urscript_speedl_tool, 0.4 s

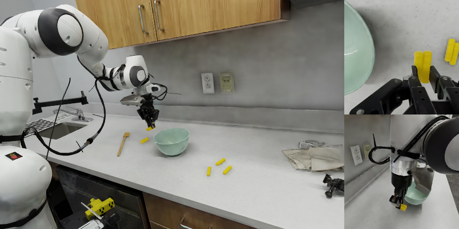R -161 367 981, 4 100 4, -78 1 62, 22. Camera 473, -5 31 95, 99 15 0

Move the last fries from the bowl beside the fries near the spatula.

speedl(in_tool([0.007, 0.006, 0.123, -0.02, 0.01, 0.00]), a=5)
rq_move(254)
